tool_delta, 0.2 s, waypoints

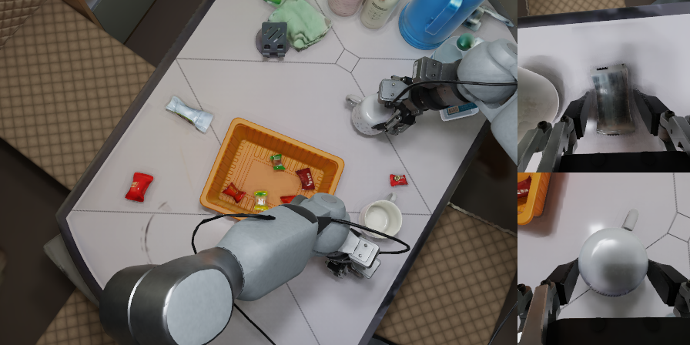R 276 1020 270, -33 94 5, 14 0 99, 73. L 232 1093 -44, 35 91 -22, -53 0 -85, 50. Camera 1110, 2 99 13, 100 -2 0

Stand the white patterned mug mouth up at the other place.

R502500499497501496489 L504500490500500500501
